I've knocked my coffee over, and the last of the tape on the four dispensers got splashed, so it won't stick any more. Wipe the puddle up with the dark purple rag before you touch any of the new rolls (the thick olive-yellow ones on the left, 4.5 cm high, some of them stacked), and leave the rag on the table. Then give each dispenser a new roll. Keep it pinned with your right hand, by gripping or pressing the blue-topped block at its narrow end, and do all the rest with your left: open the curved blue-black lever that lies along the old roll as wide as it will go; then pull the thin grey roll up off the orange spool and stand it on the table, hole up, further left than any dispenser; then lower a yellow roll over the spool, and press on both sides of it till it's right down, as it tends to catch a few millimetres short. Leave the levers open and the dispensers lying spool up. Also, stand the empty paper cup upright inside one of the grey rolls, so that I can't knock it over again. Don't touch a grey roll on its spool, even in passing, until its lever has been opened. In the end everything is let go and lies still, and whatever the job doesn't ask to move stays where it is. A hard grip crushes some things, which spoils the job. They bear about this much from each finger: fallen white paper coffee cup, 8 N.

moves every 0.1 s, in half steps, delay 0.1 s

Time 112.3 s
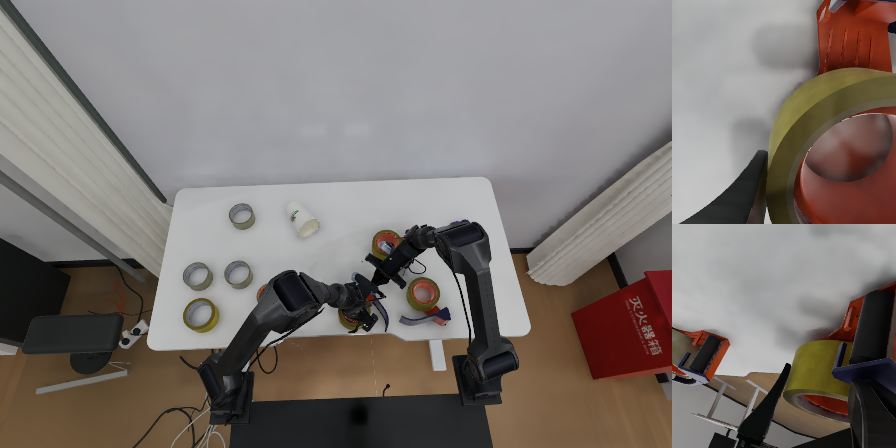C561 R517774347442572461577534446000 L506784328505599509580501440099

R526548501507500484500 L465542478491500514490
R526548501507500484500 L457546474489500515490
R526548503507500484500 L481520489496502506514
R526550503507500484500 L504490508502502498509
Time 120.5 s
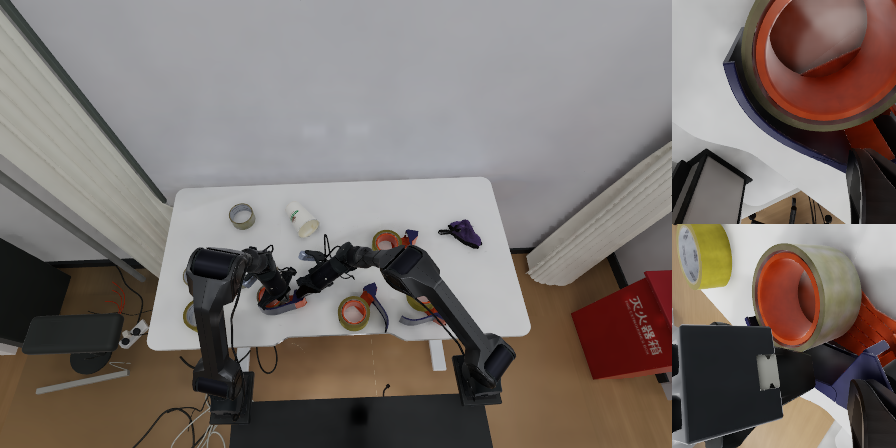C561 R462775341430564469559577524000 L454774336518597483561502580000

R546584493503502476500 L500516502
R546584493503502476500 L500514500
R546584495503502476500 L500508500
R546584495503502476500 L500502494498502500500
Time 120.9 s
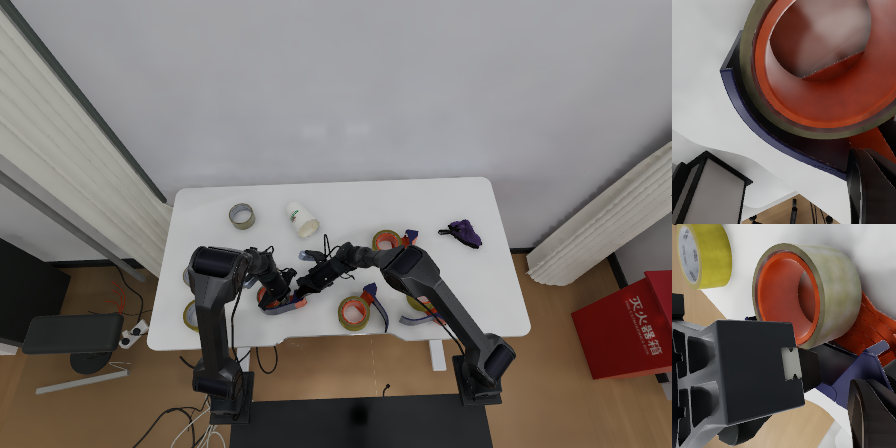C561 R462775341430564469559577524000 L454776336518597484561502579000

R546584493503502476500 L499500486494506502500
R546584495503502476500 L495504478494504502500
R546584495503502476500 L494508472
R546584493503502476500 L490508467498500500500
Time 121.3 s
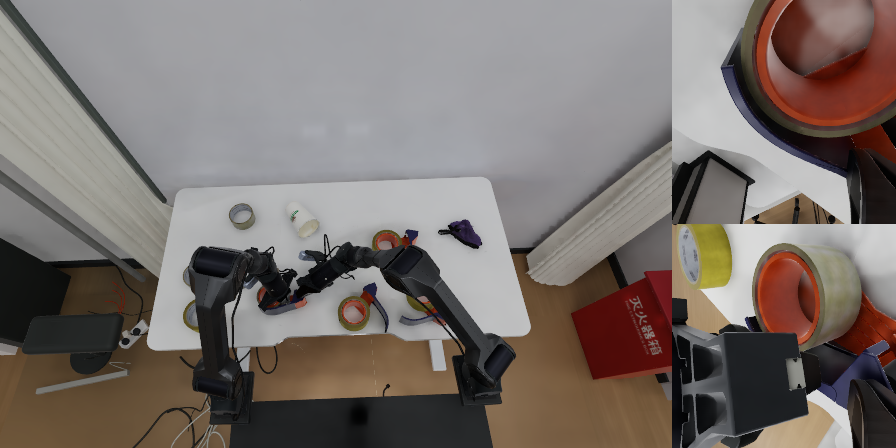C561 R462775340430564469559577525000 L454776334517597483562503579000

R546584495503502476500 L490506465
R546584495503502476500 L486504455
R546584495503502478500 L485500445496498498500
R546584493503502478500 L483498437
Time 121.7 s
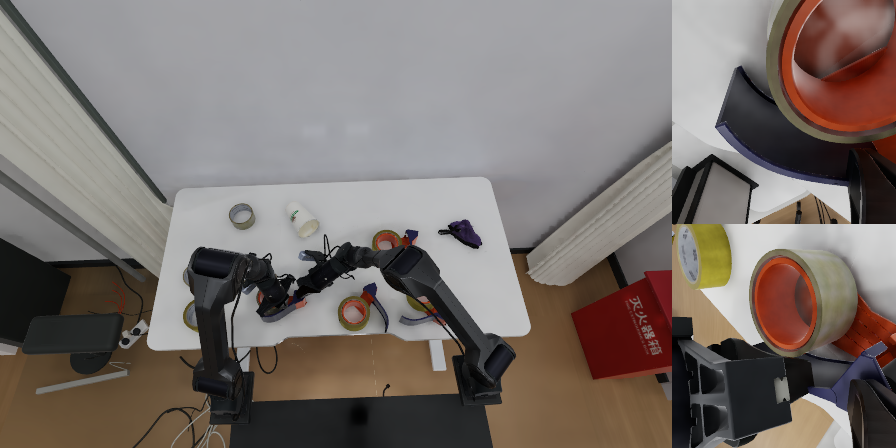C561 R462775341430564469559577525000 L452778329517597484562502579000

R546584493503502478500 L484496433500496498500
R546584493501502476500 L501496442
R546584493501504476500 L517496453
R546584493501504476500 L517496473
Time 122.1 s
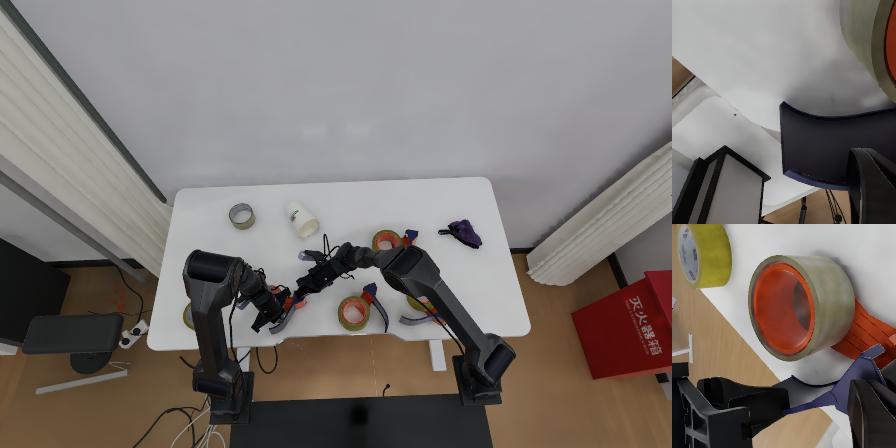C561 R462775341430564469559576526000 L452777319518597483561503579000

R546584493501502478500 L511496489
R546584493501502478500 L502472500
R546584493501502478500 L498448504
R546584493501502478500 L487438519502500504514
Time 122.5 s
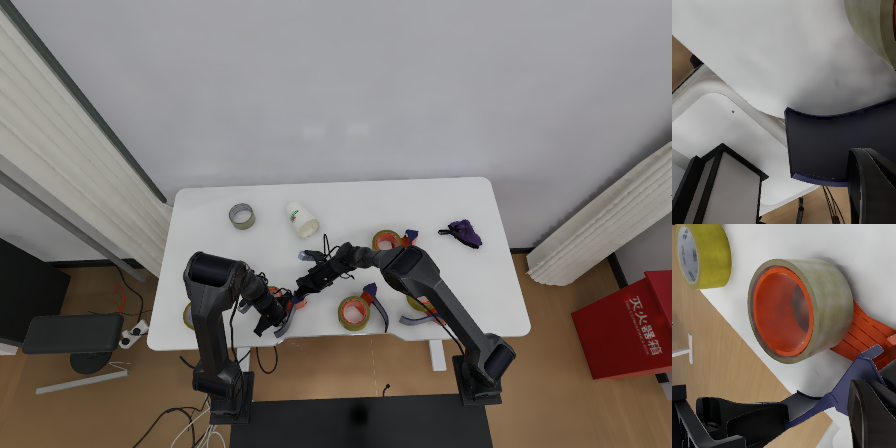C561 R462775341430565470559576526000 L453774319518597486561501580000

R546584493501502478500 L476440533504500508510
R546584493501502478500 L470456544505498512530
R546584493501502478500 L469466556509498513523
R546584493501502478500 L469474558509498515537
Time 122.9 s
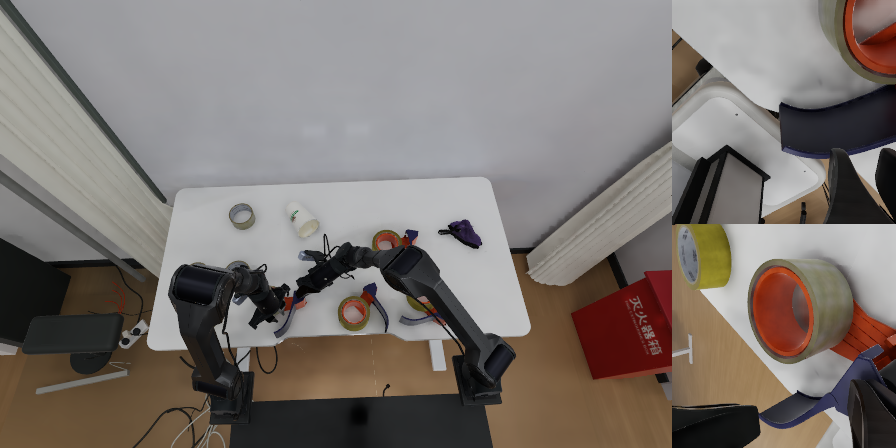C561 R462775341430565470559576526000 L449767324513598488561502579032

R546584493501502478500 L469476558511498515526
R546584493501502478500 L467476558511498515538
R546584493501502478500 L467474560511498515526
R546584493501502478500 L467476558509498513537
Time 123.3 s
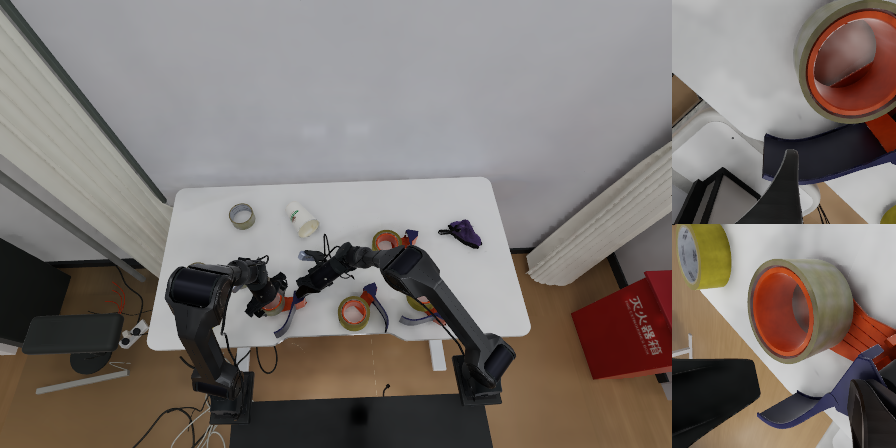C561 R462775341430565470559576526000 L445764332506600493561502579081

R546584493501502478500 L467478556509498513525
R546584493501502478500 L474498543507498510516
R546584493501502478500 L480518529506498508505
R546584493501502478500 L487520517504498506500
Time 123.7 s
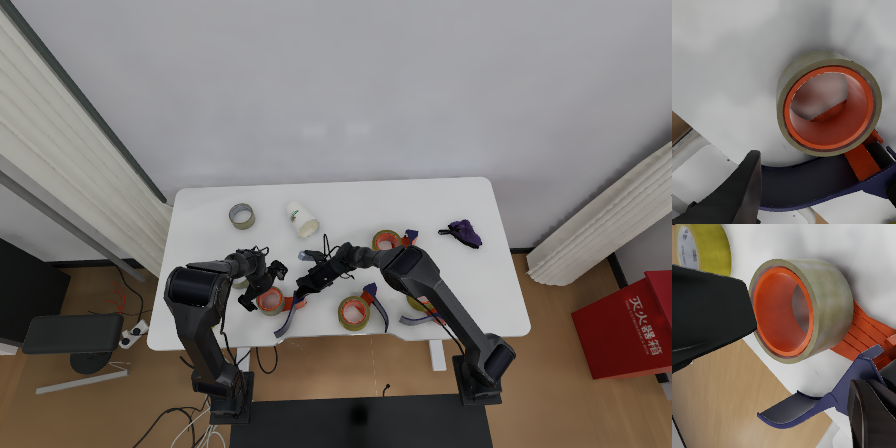C561 R462775341430565470559576526000 L442763338500600496561503579109

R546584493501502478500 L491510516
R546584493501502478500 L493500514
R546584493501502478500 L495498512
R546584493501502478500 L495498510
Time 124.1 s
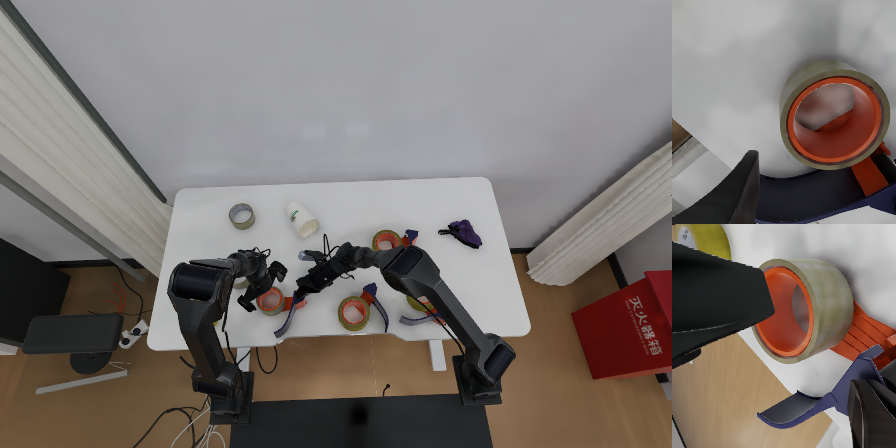C561 R462775341430565470559576526000 L441765339499600497561503579109

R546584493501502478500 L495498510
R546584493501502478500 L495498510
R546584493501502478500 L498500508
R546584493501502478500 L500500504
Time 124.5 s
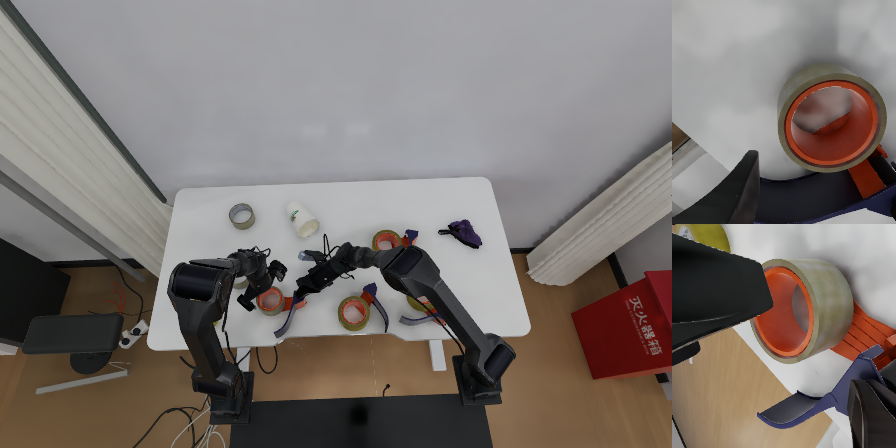C561 R462775341430565470559576526000 L441765340499600498561502580109

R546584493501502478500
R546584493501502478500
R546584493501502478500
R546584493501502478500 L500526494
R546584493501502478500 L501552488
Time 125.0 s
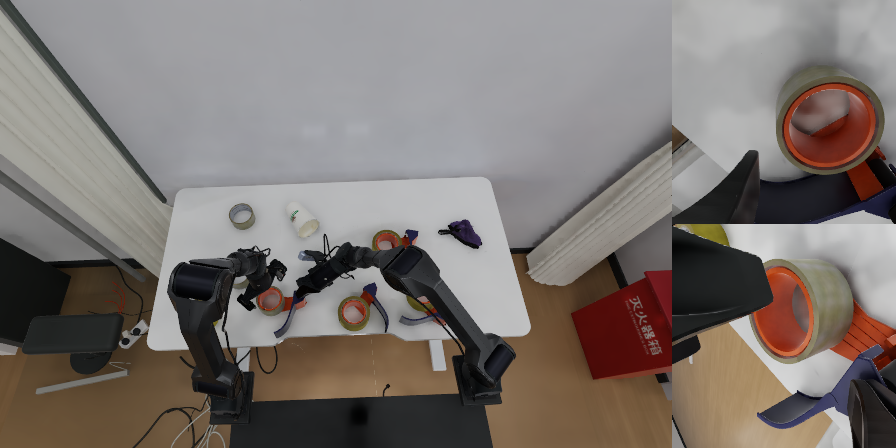C561 R462775341430565470559576526000 L441766340499600498560502580109

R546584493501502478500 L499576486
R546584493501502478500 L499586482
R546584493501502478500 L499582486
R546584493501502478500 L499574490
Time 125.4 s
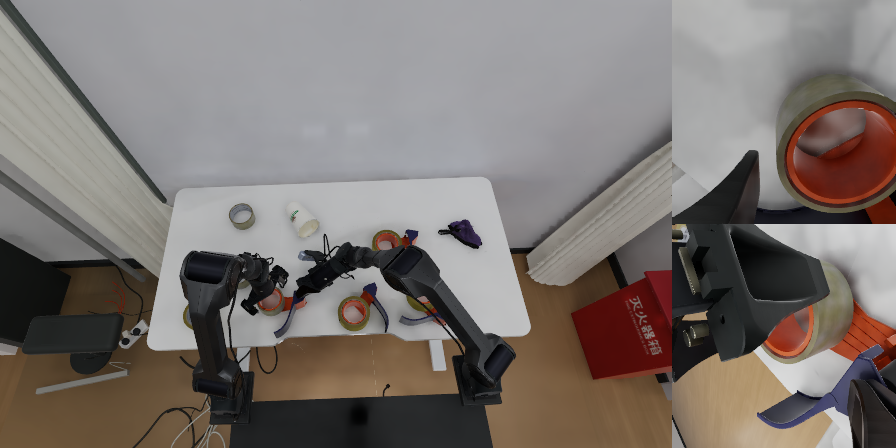C561 R462775341430565470559576526000 L440779339499600498560502580109

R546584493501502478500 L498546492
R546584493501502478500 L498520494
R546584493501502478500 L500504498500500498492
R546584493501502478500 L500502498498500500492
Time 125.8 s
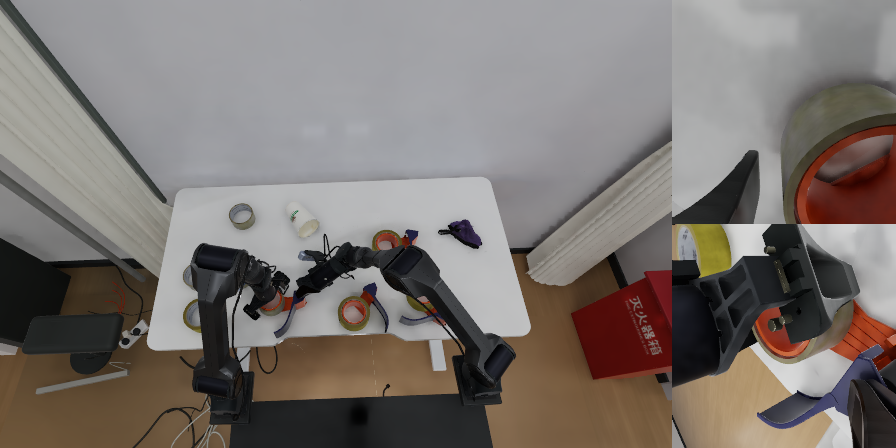C561 R462775341430565470559576526000 L440784338499600498560502580106

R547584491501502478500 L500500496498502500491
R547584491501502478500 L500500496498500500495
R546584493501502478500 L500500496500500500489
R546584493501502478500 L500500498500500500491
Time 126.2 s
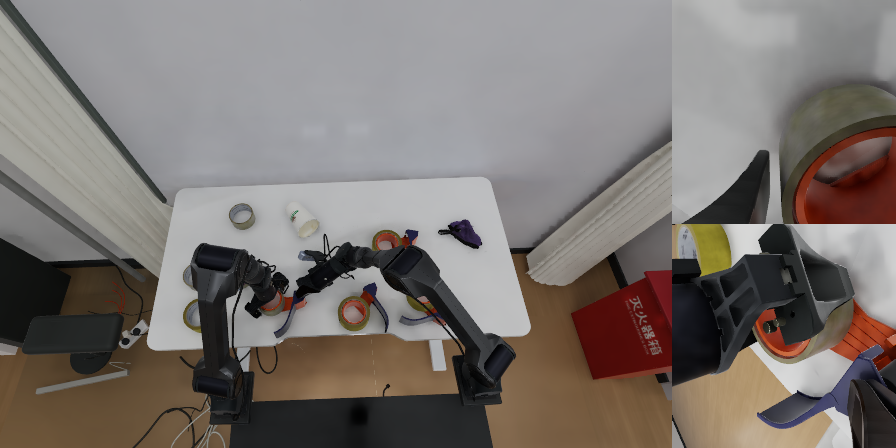C561 R462775341430565470559576526000 L440784338499600498561502580094

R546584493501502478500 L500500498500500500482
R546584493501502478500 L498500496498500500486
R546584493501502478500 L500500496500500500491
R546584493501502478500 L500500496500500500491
